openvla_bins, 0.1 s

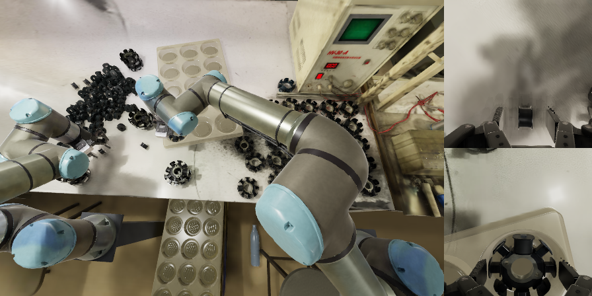R -202 -69 801, 0 33 94, -100 -9 3, 87. L -519 11 777, 2 36 93, -69 68 -25, 56. Camera 745, -1 -37 -93

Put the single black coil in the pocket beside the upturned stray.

128 128 126 128 128 128 255 128 128 128 127 128 127 46
